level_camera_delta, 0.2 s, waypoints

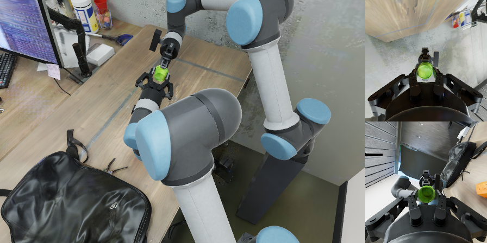R -74 639 720, -20 0 -98, -33 94 7, 51. L -79 637 697, 20 0 98, -92 -33 19, 44. Camera 923, 0 80 60, 100 -1 0

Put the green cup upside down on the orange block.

R502500506500500500525 L499500496500500500460
